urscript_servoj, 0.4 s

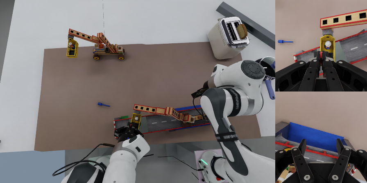R joints -55 -31 63 -117 28 101 -22, 461 -220 237, 0 0 -100, 38 -93 0, 67. L joints -24 -56 -20 -150 -6 123 -21, 301 170 290, 47 -9 -88, -23 -97 -3, 6. Camera 324 140 934, 23 -2 -97, -5 -100 1
servoj([-0.9675, -0.5385, 1.1009, -2.0395, 0.4804, 1.7554, -0.3826]) # right
rq_move(59) # right
servoj([-0.4261, -0.9748, -0.3550, -2.6259, -0.1056, 2.1444, -0.3593]) # left
rq_move(239) # left

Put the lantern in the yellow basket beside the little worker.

rq_move(58) # right
servoj([-0.4603, -0.9825, -0.3523, -2.6534, -0.1444, 2.1975, -0.3578]) # left
rq_move(255) # left
